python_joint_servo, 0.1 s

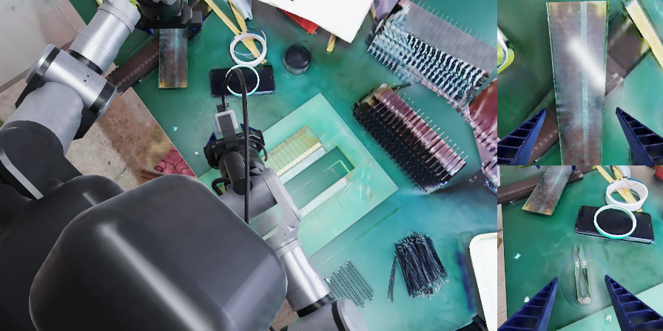R joints -37 -9 62 -87 -15 46 -74, 327 189 43, 37 65 -67, 87 -49 1, 66. L joints -35 37 9 -57 26 84 59, 422 466 38, 13 12 -98, 69 -73 0, 96. Camera 124 -61 1057, 17 15 -97, 67 -74 0
right.servo_j([-0.654, -0.158, 1.090, -1.510, -0.269, 0.796, -1.296])
right.gripper.move(0.066)
left.servo_j([-0.616, 0.649, 0.152, -1.002, 0.460, 1.474, 1.035])
left.gripper.move(0.096)

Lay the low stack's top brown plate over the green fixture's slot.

right.servo_j([-0.658, -0.161, 1.103, -1.566, -0.235, 0.852, -1.219])
right.gripper.move(0.070)
left.gripper.move(0.097)
